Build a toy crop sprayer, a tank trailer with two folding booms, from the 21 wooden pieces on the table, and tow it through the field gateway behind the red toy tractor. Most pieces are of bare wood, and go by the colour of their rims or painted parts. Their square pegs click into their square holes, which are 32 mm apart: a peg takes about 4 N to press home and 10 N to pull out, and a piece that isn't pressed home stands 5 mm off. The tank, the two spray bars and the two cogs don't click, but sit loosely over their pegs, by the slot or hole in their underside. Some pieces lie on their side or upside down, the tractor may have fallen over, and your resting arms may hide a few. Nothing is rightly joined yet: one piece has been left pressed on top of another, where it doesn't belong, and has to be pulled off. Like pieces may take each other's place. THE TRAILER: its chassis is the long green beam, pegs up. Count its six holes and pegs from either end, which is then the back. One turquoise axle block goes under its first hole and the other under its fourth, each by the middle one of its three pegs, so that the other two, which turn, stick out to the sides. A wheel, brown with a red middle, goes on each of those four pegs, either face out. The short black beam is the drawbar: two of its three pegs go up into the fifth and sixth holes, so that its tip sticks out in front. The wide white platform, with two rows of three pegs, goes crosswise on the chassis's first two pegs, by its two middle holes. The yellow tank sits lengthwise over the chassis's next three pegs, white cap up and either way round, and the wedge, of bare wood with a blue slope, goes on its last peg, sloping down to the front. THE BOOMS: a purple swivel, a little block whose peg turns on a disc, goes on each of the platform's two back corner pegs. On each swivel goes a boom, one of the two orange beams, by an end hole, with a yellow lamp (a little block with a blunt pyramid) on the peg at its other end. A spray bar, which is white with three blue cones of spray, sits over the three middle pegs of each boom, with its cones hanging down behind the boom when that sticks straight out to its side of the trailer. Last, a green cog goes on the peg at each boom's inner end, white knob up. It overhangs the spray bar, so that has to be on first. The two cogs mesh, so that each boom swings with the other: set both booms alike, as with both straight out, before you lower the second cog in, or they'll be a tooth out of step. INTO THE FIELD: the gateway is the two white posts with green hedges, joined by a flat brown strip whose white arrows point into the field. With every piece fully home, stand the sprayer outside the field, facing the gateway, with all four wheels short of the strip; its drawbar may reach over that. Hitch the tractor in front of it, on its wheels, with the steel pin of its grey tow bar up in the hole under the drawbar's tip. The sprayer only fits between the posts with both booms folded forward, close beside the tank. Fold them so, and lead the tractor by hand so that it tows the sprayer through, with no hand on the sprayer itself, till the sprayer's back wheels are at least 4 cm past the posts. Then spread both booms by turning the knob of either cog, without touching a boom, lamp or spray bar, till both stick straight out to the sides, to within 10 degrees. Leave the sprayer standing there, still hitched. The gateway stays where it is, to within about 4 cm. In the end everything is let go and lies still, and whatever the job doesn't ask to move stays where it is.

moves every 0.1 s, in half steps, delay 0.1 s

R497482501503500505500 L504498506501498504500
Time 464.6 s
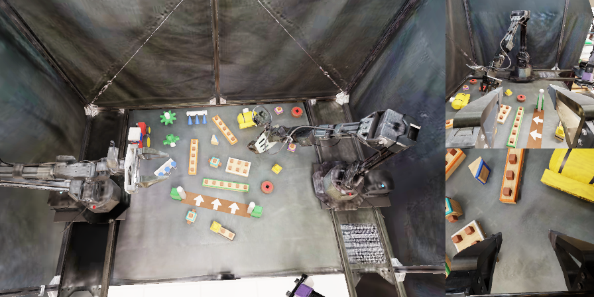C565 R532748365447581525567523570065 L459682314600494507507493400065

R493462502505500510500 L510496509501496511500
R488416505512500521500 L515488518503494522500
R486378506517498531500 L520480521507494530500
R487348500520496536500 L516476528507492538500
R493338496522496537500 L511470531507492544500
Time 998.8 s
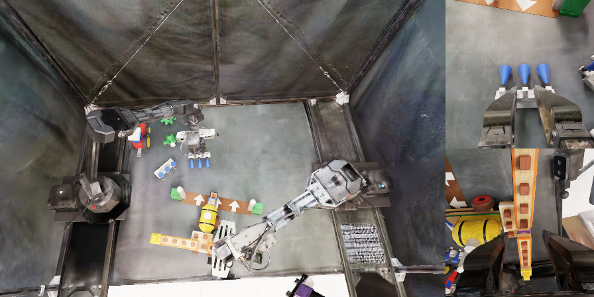C565 R492722260475597506481501402047 L475748350505582443400500491022

L499500502499500502478
L501500503500498500490
L501498503500500500493
L501498503500500500493
L499500502500500500493
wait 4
R515492505499506497500 L501486503
R532490512496512494500 L501472503
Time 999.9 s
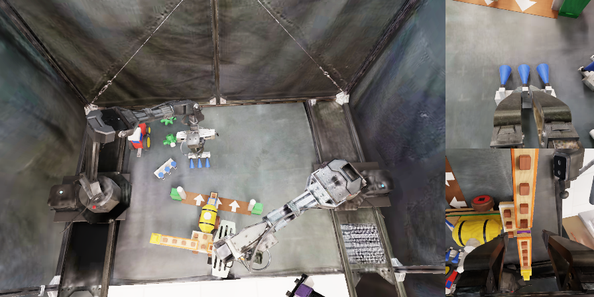C565 R492722260476597506480501402047 L474748350504582443400500492007

R568478524490526491500 L503440503
R596472533489536488500 L504412506
R621474543488542486500 L508374494505502497493
R632480547487546483500 L508354482508504501493
R640488549489546482500 L517370436518512510493
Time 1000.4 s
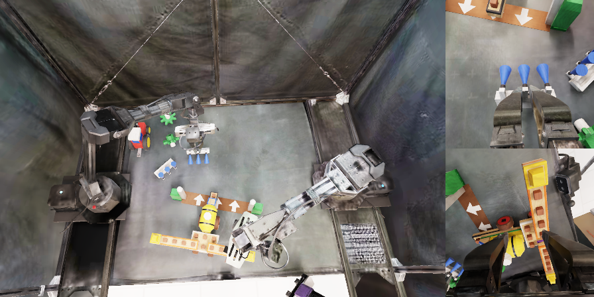C565 R510716267484599504457497410047 L474735350502582442400497491007

R641498552490546480500 L523398392524520518493
R633508549494542481500 L522420360531526521493
R626514547494540481500 L516428354534526517493
R596518535497530484500 L503428360538522512493
R570518525497522489500 L496428364541520509493
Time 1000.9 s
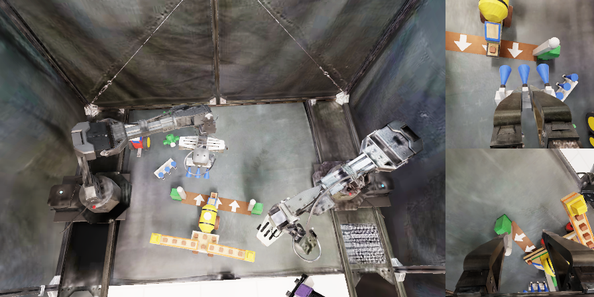C565 R538714278496600500430497429047 L478717325481589459402481502007

R539518515501512490500 L487432365544518502493
R517514506500506494500 L479438363545516498493
R506514500502502494500 L474464361543514491493
R504514499 L467490361542512486493
R504514499 L460510363540512479493
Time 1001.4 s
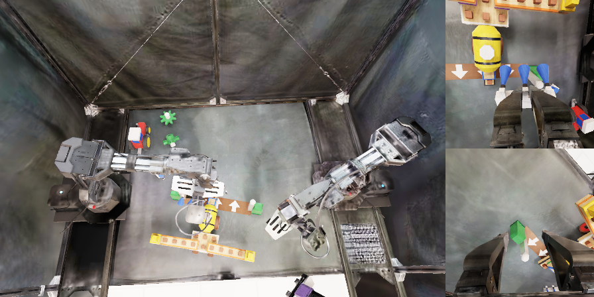C565 R545715280499600500425499434047 L475707294475596492403475505007

R503514499 L451520364538514474493
R504514501 L444522368532514466493
R502510501 L438522373529516463493
R502506501 L445530398519516466493
R500504500 L453540419514516471493
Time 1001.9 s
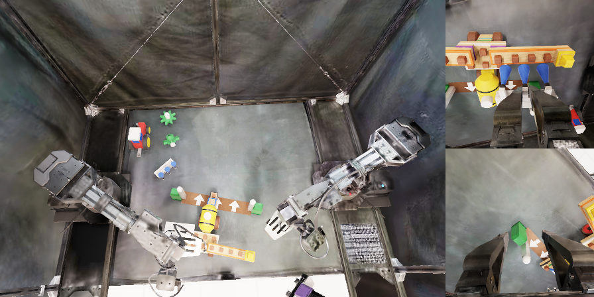C565 R545716280500600500425500434047 L463713264494598520401492509007

L474540462506508481493
L489536490501504490493
L496528505
L500522506
L503510505
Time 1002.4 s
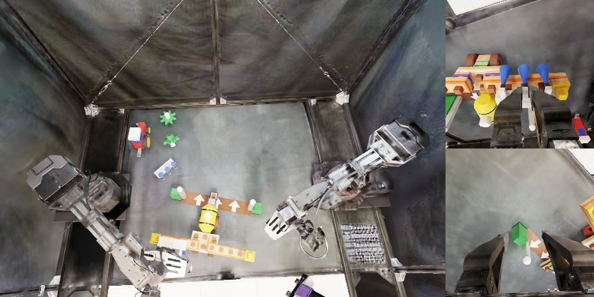C565 R545716281501600501425501434047 L458722256504597524401500514007

L502502507
L503498505
L503496505
L503494505
L503496505
L501496503
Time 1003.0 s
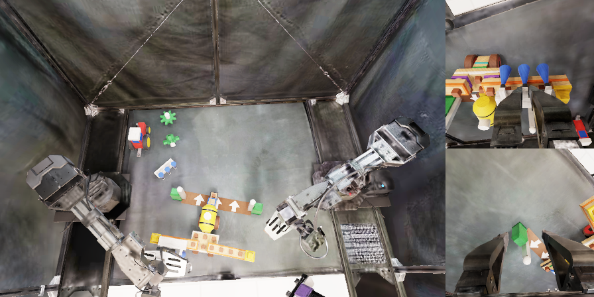C565 R545716281501600501425501434047 L458723257504597524401501514007

L501496503
hold
hold
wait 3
L500506506
L500510513502500501493
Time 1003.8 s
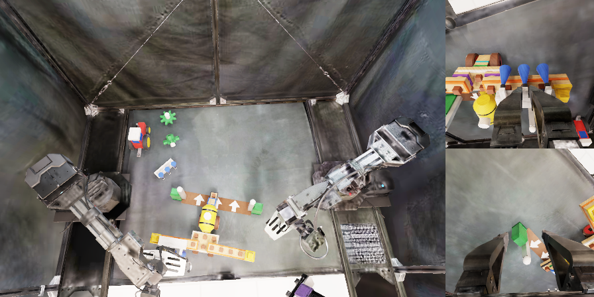C565 R545716280501600500425501434047 L457723257505597523401502514007

L502512513
L501510509
L499510504
L497510501
L499506502
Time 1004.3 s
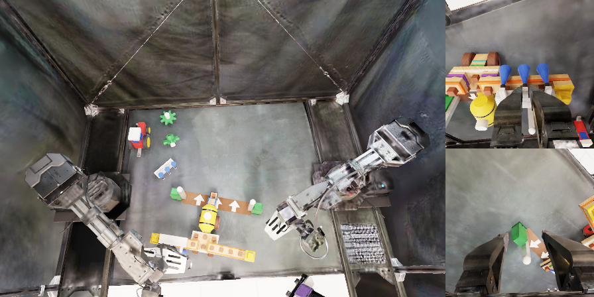C565 R545716280501600500425501434047 L457725259505597524401502514007

L500506500
hold
L500504500
L499504502
L499506502
L500504500
L500504500
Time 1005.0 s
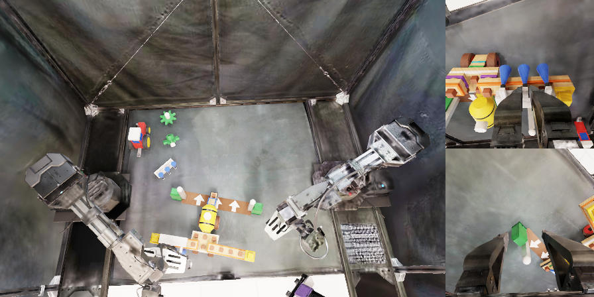C565 R545716280501600500425501434047 L457726259505597524401502514007

L501504498
L502506501
L500506500
L503506499
L502508501
L504508501
L502508501
L502508501
L500508500
L498508499
L498508499
L500504500
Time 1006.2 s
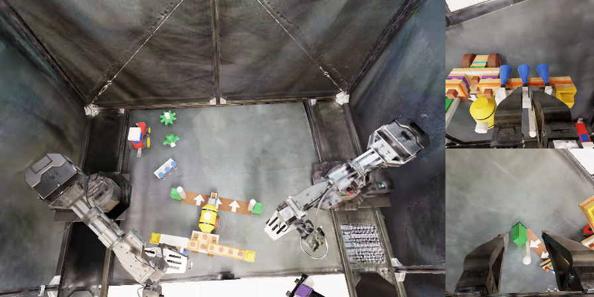C565 R545716280501600500425501434047 L458726259505597523401502514007

hold
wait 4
L499502502
L499504502500502500493
L499508502
L499508502
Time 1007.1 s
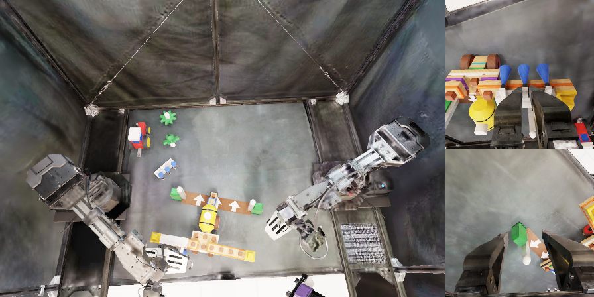C565 R545716280501600500425501434047 L458727259505597524401502514007

L500508500
L499504502
hold
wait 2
L499502502500502500516
L500500500500502500517
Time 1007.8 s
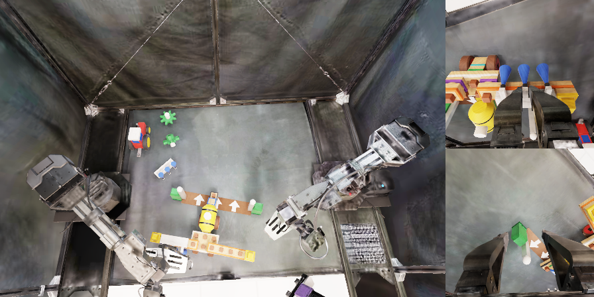C565 R545716280501600500425501434047 L458729259505597524401502514008

L500498500500500500513
hold
hold
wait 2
L499484496
L499470489
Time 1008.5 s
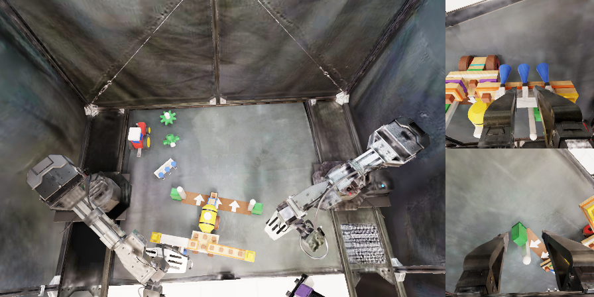C565 R545716280501600500425501434047 L457729259505597524401501514022

L503448497499494497500
L505434504495486496500
L504450554493456496500
L504474598493430496500
L498494630493416496500
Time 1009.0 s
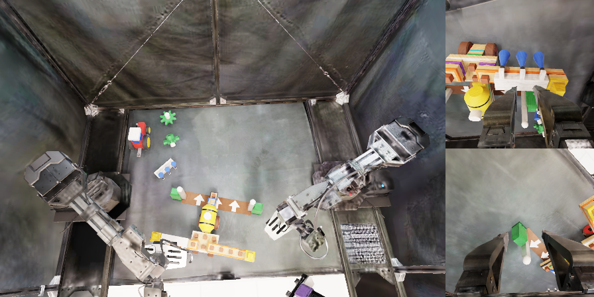C565 R545716280501600500425501434047 L457721264501597524400501499022

L486506634494412498500
L472512625494414498500
L462516618496414499500
L455516607497414497500
L451518598496414499500
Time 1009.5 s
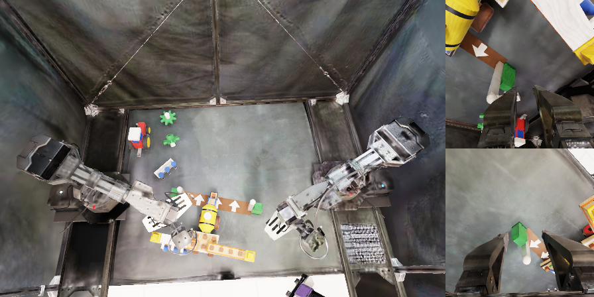C565 R545716280501600500425501434047 L453723292488598517423502437022

L462518586498414499500
L470522579497414501500
L485522573497414501500
L496522570499414502500
L500524571499412502500
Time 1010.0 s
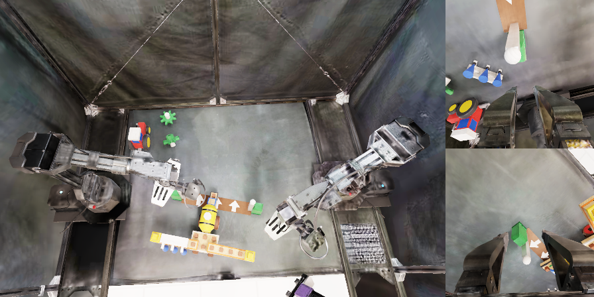C565 R545716280501600500425501434047 L447727310481598504479500402022

L502528572499414504500
L502526572498414506500
L501524574500414506500
L502520570501420504500
L501520568499424504500
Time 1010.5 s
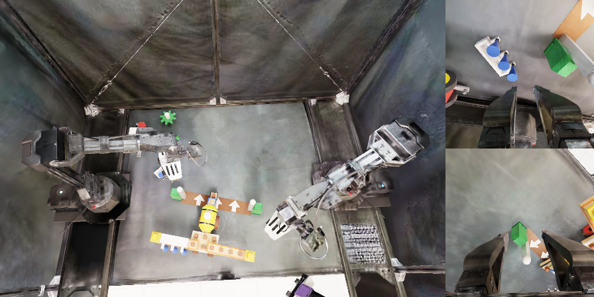C565 R545716280501600500425501434047 L447732327479597490544501410022

L500514551499444502500
L500510538499460502500
L506506519500480500500
L508504509500490500500
L508502502
